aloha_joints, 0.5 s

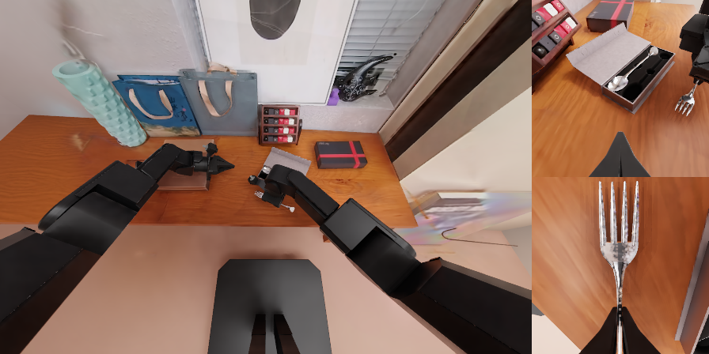R joints -22 3 43 -69 -16 25 85, 471 -11 35, -3 -1 -100, 90 -44 -2, 4. L joints 36 -26 -38 44 -10 -64 32, 583 159 103, 18 -90 -40, -98 -19 -1, 0. Torso joints 15. Base. Camera 219 27 649, 50 0 -86, 0 -100 1
[0.629, -0.454, -0.659, 0.761, -0.175, -1.122, 0.564, 0.00, -0.383, 0.057, 0.750, -1.209, -0.272, 0.442, 1.486, 0.04, 0.015, 0.000, 0.000, 0.000]

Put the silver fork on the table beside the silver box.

[0.629, -0.454, -0.659, 0.761, -0.175, -1.122, 0.564, 0.00, -0.380, 0.078, 0.817, -1.189, -0.297, 0.401, 1.418, 0.00, 0.015, 0.000, 0.000, 0.000]
